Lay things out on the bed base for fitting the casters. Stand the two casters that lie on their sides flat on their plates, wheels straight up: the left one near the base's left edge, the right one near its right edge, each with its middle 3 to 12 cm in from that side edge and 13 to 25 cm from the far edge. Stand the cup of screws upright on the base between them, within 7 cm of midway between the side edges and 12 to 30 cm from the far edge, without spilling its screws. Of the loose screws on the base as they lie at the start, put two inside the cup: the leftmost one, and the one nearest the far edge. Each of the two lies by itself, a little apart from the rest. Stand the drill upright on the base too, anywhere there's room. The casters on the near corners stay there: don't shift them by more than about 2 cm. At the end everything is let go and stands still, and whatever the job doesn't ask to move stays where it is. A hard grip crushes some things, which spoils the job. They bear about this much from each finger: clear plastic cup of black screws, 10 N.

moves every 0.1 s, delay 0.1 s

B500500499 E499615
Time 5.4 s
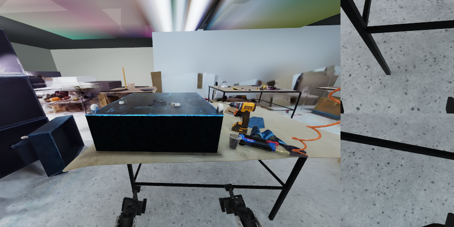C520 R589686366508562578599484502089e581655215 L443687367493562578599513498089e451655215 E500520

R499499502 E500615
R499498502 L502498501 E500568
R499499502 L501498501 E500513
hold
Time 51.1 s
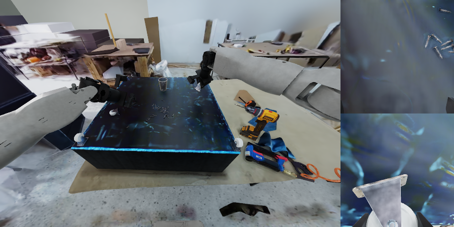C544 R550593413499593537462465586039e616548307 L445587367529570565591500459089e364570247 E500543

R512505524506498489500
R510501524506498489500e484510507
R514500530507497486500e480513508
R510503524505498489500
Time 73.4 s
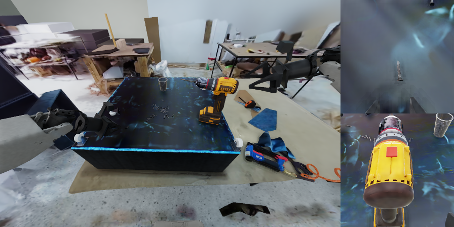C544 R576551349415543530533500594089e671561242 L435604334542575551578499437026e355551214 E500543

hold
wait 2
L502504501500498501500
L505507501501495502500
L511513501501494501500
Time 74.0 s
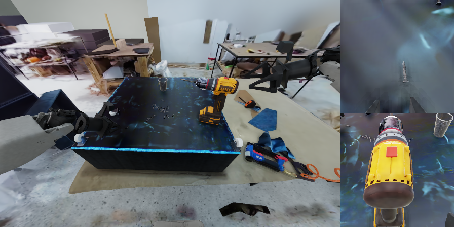C544 R576551349415543530533500594089e671561242 L434605336539575554580502440026e355552215 E500543

L516517500500495501500
L515516504
L513512506
L508508506
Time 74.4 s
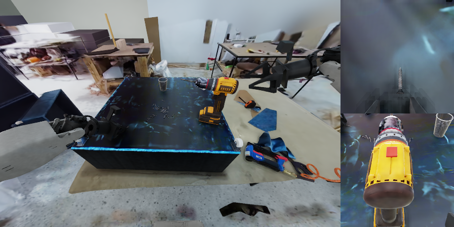C544 R576551349415543530533500594089e671561242 L438611337534575557584504445026e356556219 E500543

L504507505
L503509504
L503511504
L502510502499499500495
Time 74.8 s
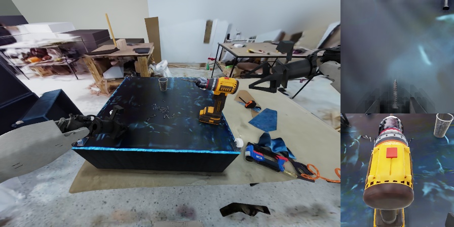C544 R576551349415543530533500594089e671561242 L441611339535574557583503444026e356559222 E500543

L501509500499499500495
L501509497498500500492
L501509496497500500492
L501510496497500500492
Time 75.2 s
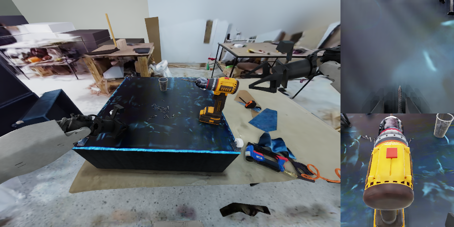C544 R576551349415543530533500594089e671561242 L440611341534573559584505445016e357560222 E500543

L502509495497500500494
L502508495497501500495
L503508494497501499495
L504508493497501499495
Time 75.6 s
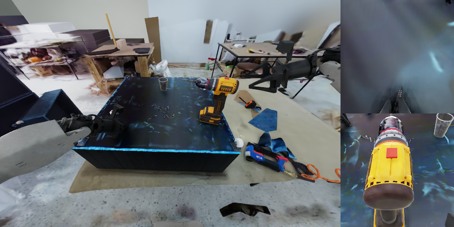C544 R576551349415543530533500594089e671561242 L440611342533573560584506446006e357560222 E500543

L504508493497501499495
L504508493497501499495
L503509494497501499495
L503502494497501499506
L504494493497501499500
L504485493496501499500
L502477495
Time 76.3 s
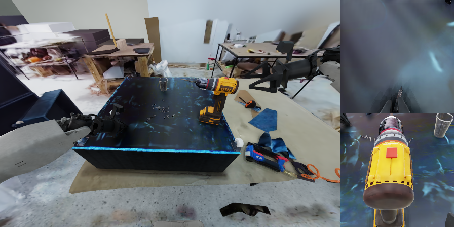C544 R576551349415543530533500594089e671561242 L439611341533573559584505446005e357560223 E500543

L502475499
L500476503
L499484502
L500491501
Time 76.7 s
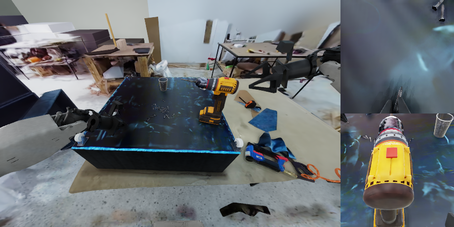C544 R576551349415543530533500594089e671561242 L441606339535576555584502445005e357559223 E500543

L500493501
L500494501
L499494501
L500493501
L500494500
L500496500
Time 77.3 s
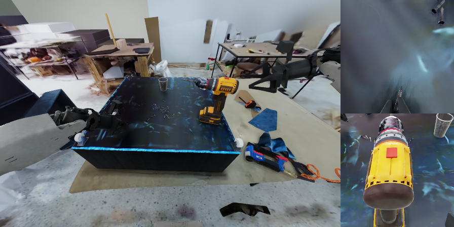C544 R576551349415543530533500594089e671561242 L441605340535576556584502445005e356559223 E500543

L499498500
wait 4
L504495508500501499500
L507492515501502498500
L512487526501503496500
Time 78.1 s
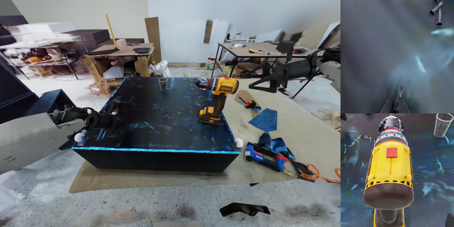C544 R576551349415543530533500594089e671561242 L441603340535575555583502444005e357559224 E500543

L516486531500505495500
L513488526501504496500
L513487526501503495500
L514487528500504495500
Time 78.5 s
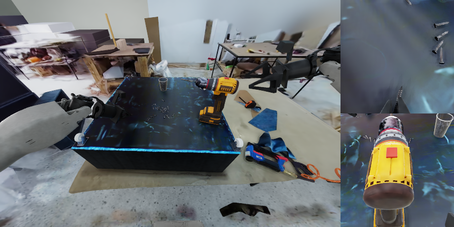C544 R576551349415543530533500594089e671561242 L445599351542573554581498441005e359565233 E500543

L514484534501504495500
L513488523501503496500
L513489522500503497500e509500524
L514488526499504497500e511498529
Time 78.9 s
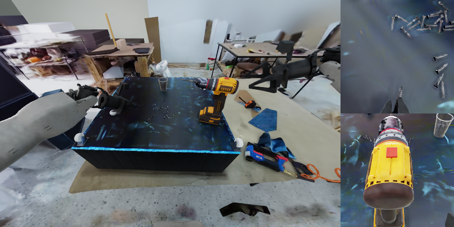C544 R576551349415543530533500594089e671561242 L450595361550569552577492436005e363570244 E500543

L514480538501504496500e515499536
L513479532502503496500
L515482527502504497500
L516489527500505498500
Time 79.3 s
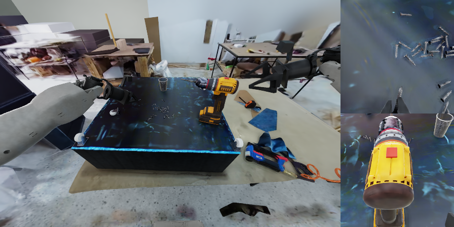C544 R576551349415543530533500594089e671561242 L454589371556567549573488433005e368570254 E500543

L513491536500503499500
L514492523500503499500e512489524
L515492522501504499500e511485523
L514487528501504500500
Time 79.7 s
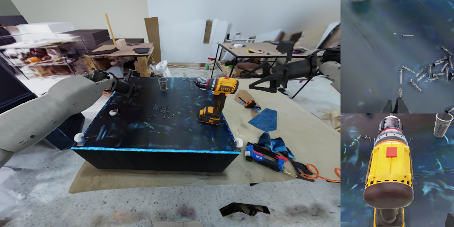C544 R576551349415543530533500594089e671561242 L459589381560567544569486429005e373570264 E500543

L508483532502502501500
L517485529501504500500
L519492530500505501500
L514498525500503502500e517483525
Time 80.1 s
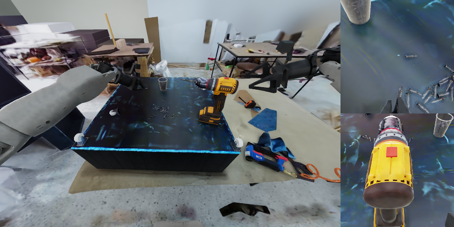C544 R576551349415543530533500594089e671561242 L462584392562566543565487426005e379566274 E500543

L516496525501504503500e519479525
L516488530501505503500
L510484531503502503500
L518490527502504503500
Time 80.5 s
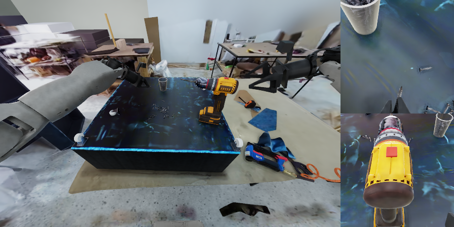C544 R576551349415543530533500594089e671561242 L465585403560570540563490423005e387561284 E500543

L521498528500506505500
L513502527500503505500e526481524
L519496525501504504500e529479523
L519489527501505504500
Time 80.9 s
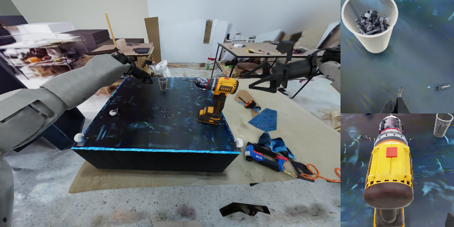C544 R576551349415543530533500594089e671561242 L470586413558573535558492419005e397556294 E500543

L511489529502502505500
L516493521501503503500
L515499517501504503500
L511502517501502504500
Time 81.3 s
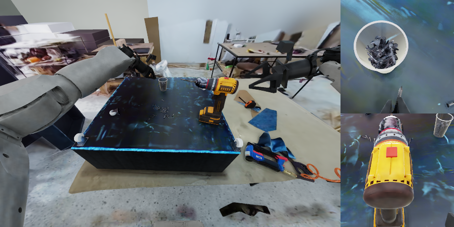C544 R576551349415543530533500594089e671561242 L474582422556575534555496417005e408550301 E500543

L509500513500502503500
L508497510
L506496507
L505498506500501501500
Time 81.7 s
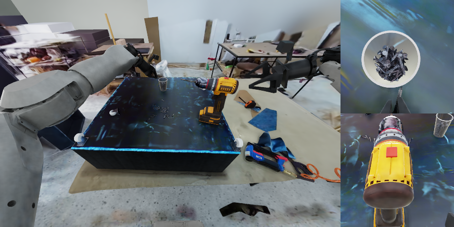C544 R576551349415543530533500594089e671561242 L476583427555577533554497416005e415549305 E500543

L504500506500502502500
L505500508
L508498507501502502500
L508499506
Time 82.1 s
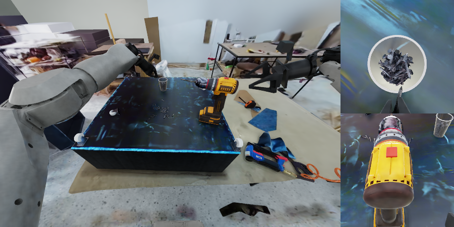C544 R576551349415543530533500594089e671561242 L477583429554578532553498415005e419548307 E500543

L506499503e509504504
L504499501e505504502
L502502500
L500505499
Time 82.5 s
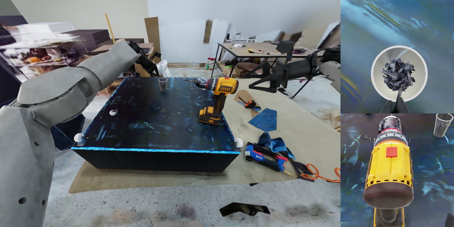C544 R576551349415543530533500594089e671561242 L478581431554578532551500414005e422548308 E500543

L501503499
L502502500
hold
L502501499
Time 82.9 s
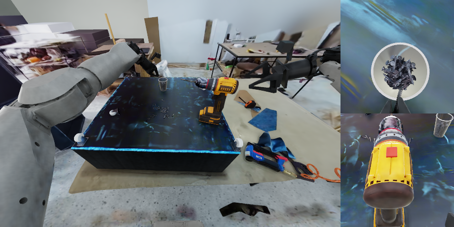C544 R576551349415543530533500594089e671561242 L478582431553578532552500414005e422549308 E500543

hold
hold
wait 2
L507503503
L515507506
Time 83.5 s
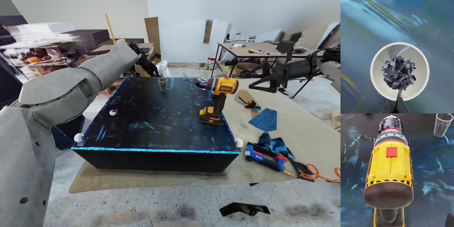C544 R576551349415543530533500594089e671561242 L478583431553578532552500414005e423549309 E500543

L520511506
L519511504
L514509504
L509507504
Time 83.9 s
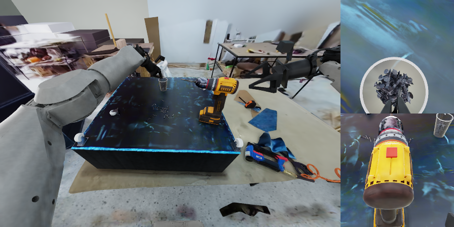C544 R576551349415543530533500594089e671561242 L484587433553579531551499414005e428551311 E500543

L505504503
L503504502
L502504502
L503505502
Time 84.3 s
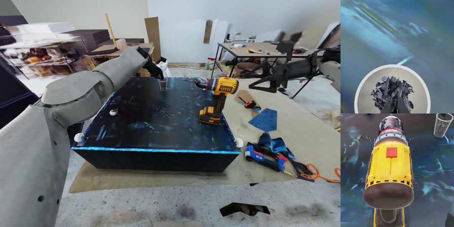C544 R576551349415543530533500594089e671561242 L486590434553579531552499414005e430552311 E500543

L504506502
L503505502
L502502501500500500514
L501499500500500500510
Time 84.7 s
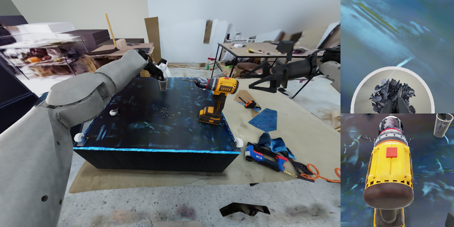C544 R576551349415543530533500594089e671561242 L487592434553579531552499414005e432553312 E500543

L500498501501500500505
L501498501
L500498501
hold
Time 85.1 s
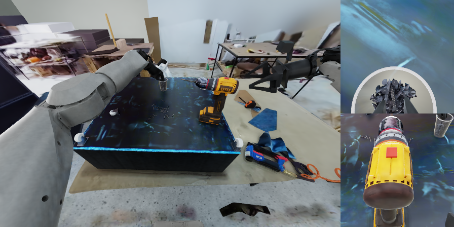C544 R576551349415543530533500594089e671561242 L487592434553579532552499415015e432554312 E500543

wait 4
L497490498
L495482497
L490469493500502501511
L484457491501503502511
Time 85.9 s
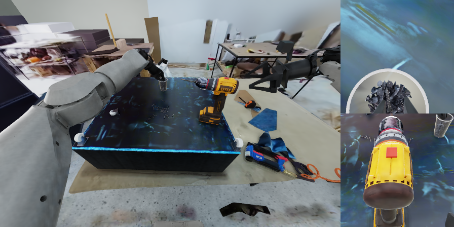C544 R576551349415543530533500594089e671561242 L487590433553579530550499414018e430552311 E500543

L486469489503508506506
L491489486505513509500
L498504485505516510500e490500497
L502513482504517510500e493506498
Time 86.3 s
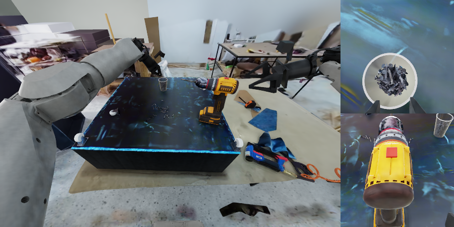C544 R576551349415543530533500594089e671561242 L482580430551581529541507409025e425545310 E500543

L502515483504516509500
L502512482503517510500
L497509485503516510500
L498504486504516510500
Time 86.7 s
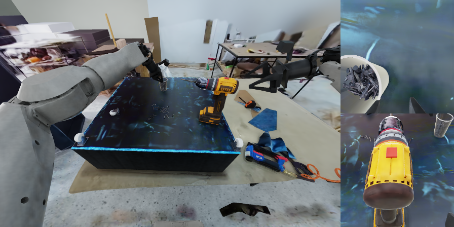C544 R576551349415543530533500594089e671561242 L485587421545587520515515402025e423547309 E500543

L498501485503516510500e497502499
L500500484502517510500e500505500
L502506484500517509500
L500512482498517510500
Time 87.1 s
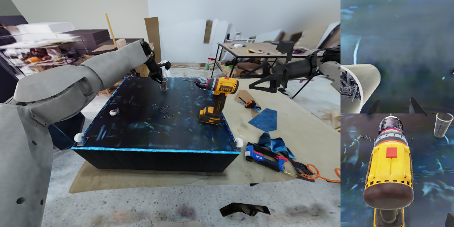C544 R576551349415543530533500594089e671561242 L485588415536592514486520403025e422547308 E500543

L500507484498516510500
L502501484498517510500
L505497485499517510500e509498503
L506497485498517510500e509500503
